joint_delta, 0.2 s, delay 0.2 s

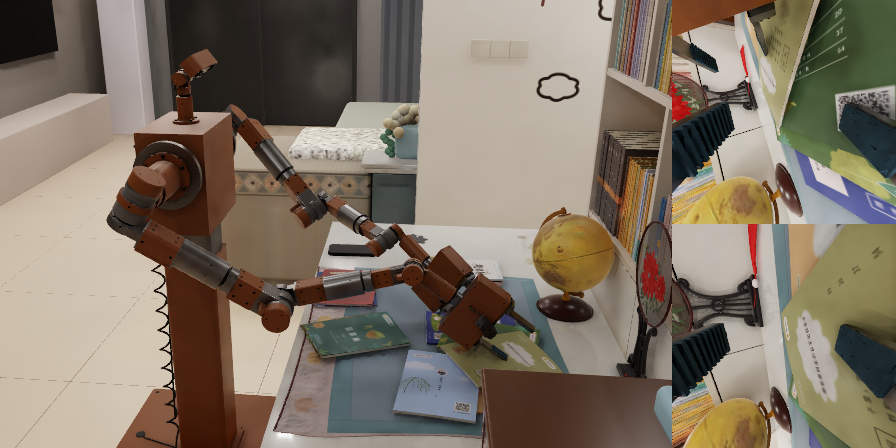R joints 148 -95 -89 -46 -16 48 104, 829 -263 71, 83 -11 -54, -54 7 -84, 88. L joints -136 -113 145 -41 0 32 58, 743 -129 69, 69 -49 -53, -43 32 -85, 88. Torso joints 65. Base. Head 0 52. Camera 582 -1724 877, -11 93 -34, 99 11 0

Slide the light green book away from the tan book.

R495501499487506514492501 L500500500500500500500499 B500500500
